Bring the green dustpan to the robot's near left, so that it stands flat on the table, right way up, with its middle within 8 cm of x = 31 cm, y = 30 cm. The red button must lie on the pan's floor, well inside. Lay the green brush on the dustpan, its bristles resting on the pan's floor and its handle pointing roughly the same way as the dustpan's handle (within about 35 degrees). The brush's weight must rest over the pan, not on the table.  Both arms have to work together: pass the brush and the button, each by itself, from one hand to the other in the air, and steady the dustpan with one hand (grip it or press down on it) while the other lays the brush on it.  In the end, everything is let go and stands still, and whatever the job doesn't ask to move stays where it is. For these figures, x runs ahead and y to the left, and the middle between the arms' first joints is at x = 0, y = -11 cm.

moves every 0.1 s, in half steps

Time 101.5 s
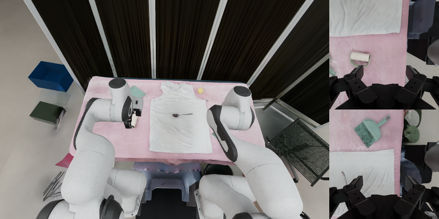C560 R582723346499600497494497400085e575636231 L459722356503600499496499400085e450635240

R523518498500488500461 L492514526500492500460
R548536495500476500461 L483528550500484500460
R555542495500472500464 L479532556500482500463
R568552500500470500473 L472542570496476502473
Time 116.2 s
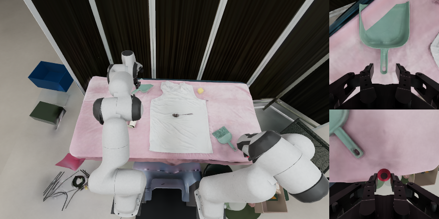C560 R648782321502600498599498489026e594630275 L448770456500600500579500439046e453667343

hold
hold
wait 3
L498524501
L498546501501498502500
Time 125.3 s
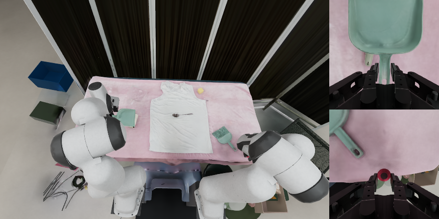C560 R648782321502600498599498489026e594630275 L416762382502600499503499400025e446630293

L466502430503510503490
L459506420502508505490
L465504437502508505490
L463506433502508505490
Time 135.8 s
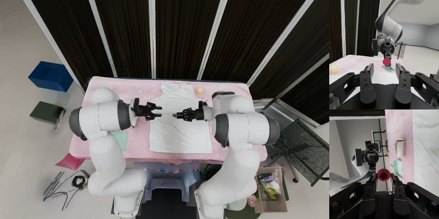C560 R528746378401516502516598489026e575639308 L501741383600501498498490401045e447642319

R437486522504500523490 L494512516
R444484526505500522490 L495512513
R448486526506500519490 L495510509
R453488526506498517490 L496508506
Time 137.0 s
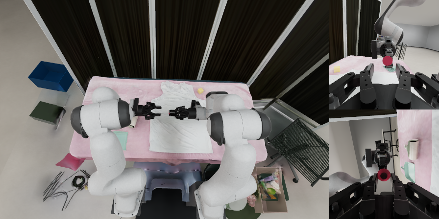C560 R516743381400504503503599489026e571642312 L501743385600499498498490400045e447644322

R482496515504498509490 L501496497
R482496515506500508490 L501496497
R482496515506500508490 L501496497
R483498512505500506490 L501498497
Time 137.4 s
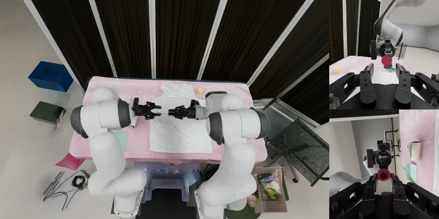C560 R515743382400501503501600490026e571643313 L501743385600499498498491400045e447644322

R488502508 L501500497
R495502504 L502500495
L502502495
R505498502 L501502497
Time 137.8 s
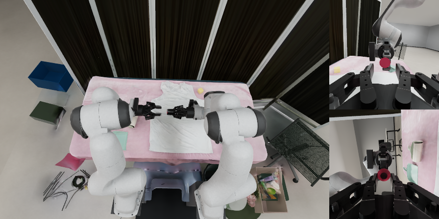C560 R513743383400500502499600492026e570645315 L501743385600499498498491400045e447644321

R506496499 L501502497
R504496498
R501496497
R498498496
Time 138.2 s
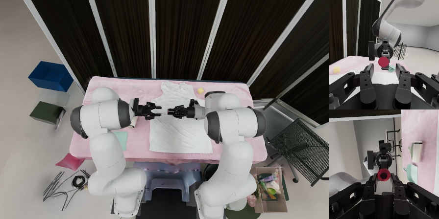C560 R514743384400500503499600492026e570645315 L501743385600499498498491400045e447643321

R498498496
R498498496
R501498497
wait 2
L517502503
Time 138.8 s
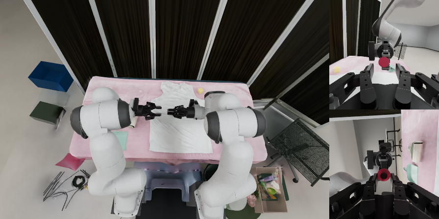C560 R514743383400500503499600492026e570645315 L501743385600499498498491400045e447643321

L532502503
L541502503
L540502501
L534502502
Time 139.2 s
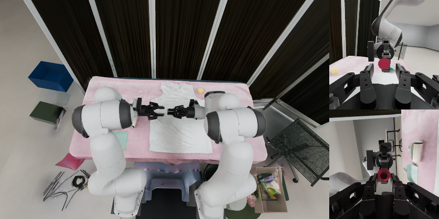C560 R514743383400500503499600492026e570644315 L506743385600500498497491400045e448643321

L525502502
L521500503
L519500502
L521500502
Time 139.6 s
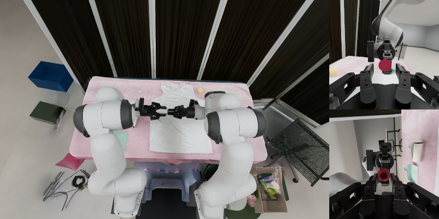C560 R514743383400499503499600492026e570644315 L509743385600500498498491400045e449643321

L519500502
L514500502
L508500503
L503500503
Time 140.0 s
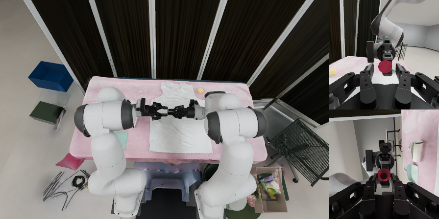C560 R514743383400499503499600492026e570644315 L511743385600500498498491400045e450643321

hold
L501498502498498501460
L503500501498500501460
L502498499500500500460
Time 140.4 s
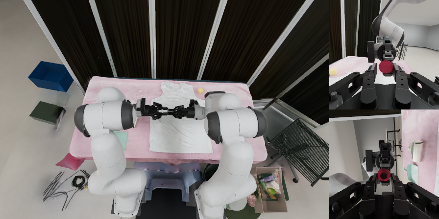C560 R514743383400500503499600492026e570644315 L511744385600500498498490400029e450643321

L500498500500500500468
L499498503500500500474
L499498503500500500474
L499500503500500500474
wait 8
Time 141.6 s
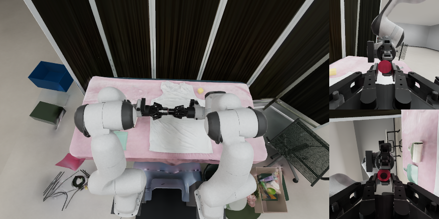C560 R514743383400500503499600492026e570644314 L512743385600500498498491400026e450643321

R497500499500498500516
R497500499500498500516
R497500499500498500516
R498500501500500500510
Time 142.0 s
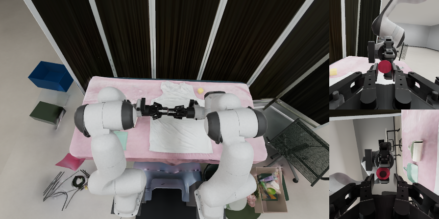C560 R513743383400500502500600492041e570644314 L511743385600500499499491400026e450643321

R502500505
R505500506
R505500506
R505500506
R505500506
R504498505
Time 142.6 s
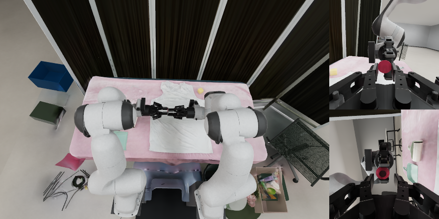C560 R514743383400500502500600492042e570644314 L511743386600500499499491400026e450643321

R502498504
hold
R523500503 L477502497499502503490
R545500502499500498500 L453502497
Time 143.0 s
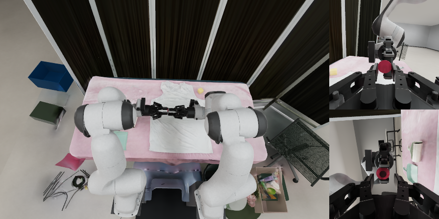C560 R515743383400500503500600492042e570644314 L511743386600500499499490400026e450643321

R571502492503494488500 L429504493500502515490
R588504482507490477500 L412504490502502528490
R585500479508488474500 L413500487503502531490
R582500473511488471500 L415496482503502536490
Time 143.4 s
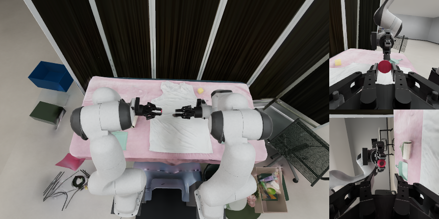C560 R528745382401511500511599494042e574642312 L499746385599511498499490400026e448641318

R580502468511488466500 L419496471505502540490
R572506465510488469500 L427500465504502538490
R575506462510488469500 L424504460502502539490
R577510456509488467500 L423506456503502540490
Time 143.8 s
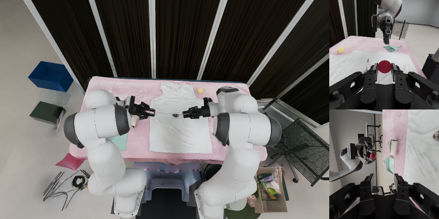C560 R541746379404528495528596501042e577639307 L488747383595530497499492400026e447637310

R572510456510488469500 L427508456502502539490
R573510453510488469500 L424508453502502539490
R574510451512488468500 L423510452503502540490
R571510452511488471500 L428510454504500538490
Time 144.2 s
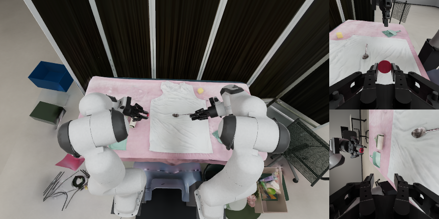C560 R553749375411545491545589508042e579636301 L477749379587548496500492400026e447633301

R572512450511488471500 L426510453504500538490
R575514448512486468500 L424512449504502538490
R569514449511488471500 L428512449503502536490
R569514449511486471500 L427512450504502538490
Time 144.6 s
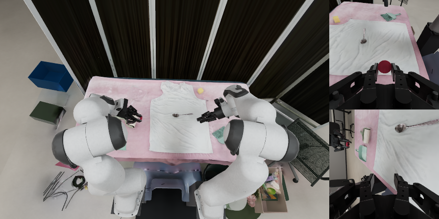C560 R566751371421560489559580515042e582633294 L466752374577564496500494400026e447630293

R573516447513486470500 L424514449503502540490
R567516450511488471500 L429514451504502538490
R569518449511488471500 L428516449504500538490
R572518445513486470500 L428518447505500540490
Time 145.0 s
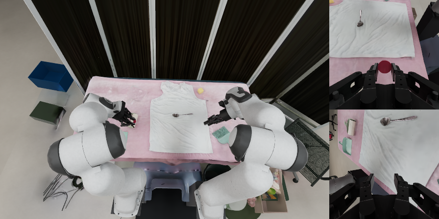C560 R579754366433574489570567523042e584631288 L455755370563577496501495400026e447629286

R566518448511486471500 L432518447504502538490
R568518447511486471500 L432520447504502538490
R568520447510486469500 L429522446505502540490
R563522449509488472500 L434522451504502538490
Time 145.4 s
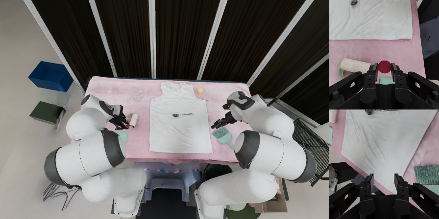C560 R592757361448585489579553531042e587630281 L444759364547588497501496400026e448628279

R564524449509488472500 L433526449505502540490
R568526447510488469500 L433528449504504542490
R564526449509490472500 L438528451504504538490
R564528449511490471500 L440532450502504539490
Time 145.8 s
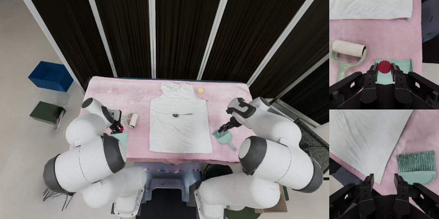C560 R604760356463593491585537538042e588629275 L434763359530595498500498400026e449628275

R566530448510488469500 L438538451503502540490
R561530450509488472500 L442538454504502538490
R559536451508488470500 L448550458503504536490
R557538452508488470500 L456558461504504533490
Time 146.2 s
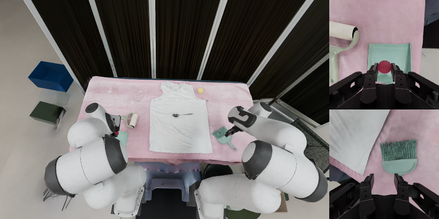C560 R616764352480598495587520544042e589629271 L425769354512599500500500400026e450628275

R552540454509488472500 L460562465503504530490
R531532462507492481500 L474550472501504522490
R519532469505492487500 L485534481499502512490
R513534474503494488500 L492520488499502507490
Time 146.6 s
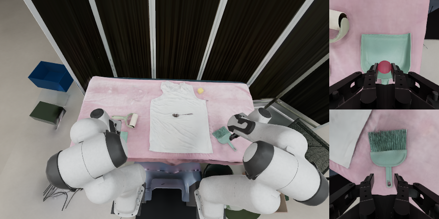C560 R624768348491600499587508548042e589629270 L422775351502600501500501400026e450628279

R513536474501494488500 L495510494
R513538474500494491500 L495506494
R511538475499496492500 L495506494
R510536478497496493500 L494506492
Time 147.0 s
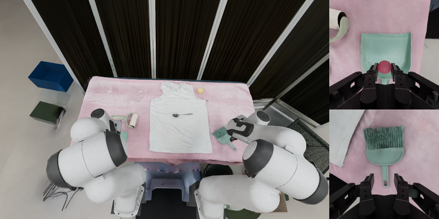C560 R626771347495600502587503549042e589629271 L422776351501600501500501400026e450628279

R512534477497494493500 L497506493
R512532477497494493500 L499506494
R511532475497494493500 L500504496
R509530476496494495500
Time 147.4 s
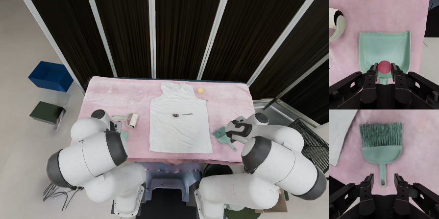C560 R628773347499600502587500550042e589629274 L421776350500600500499500400026e450628280

R503526479497496497500
R502522479495496498500
R500518480496496500500
R498516481
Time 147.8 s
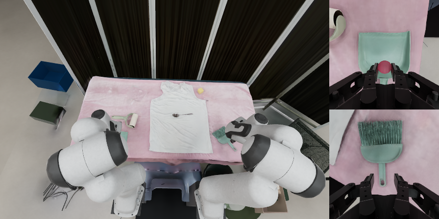C560 R628774346499600502587500550042e589629275 L421777350500600500499500400026e450628280

R499516483
R499514483
R500514485
R501510488
R501506493
